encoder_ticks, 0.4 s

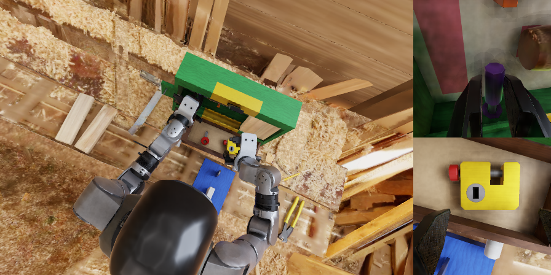R joints -42 -34 18 -2 85 80 -46, 304 -114 68, 41 14 -90, 37 -93 2, 79. L joints -22 -1 -3 8 1 12 6, 406 94 111, 98 -5 -17, -5 -100 0, 16. Camera 71 32 857, 28 -3 -96, 46 -87 16
1573,1666,2258,2031,3020,2959,1522,79,1800,2038,2013,2143,2056,2189,2122,16

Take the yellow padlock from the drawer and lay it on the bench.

1557,1653,2279,2047,3034,2938,1540,80,1800,2038,2013,2143,2056,2189,2122,0
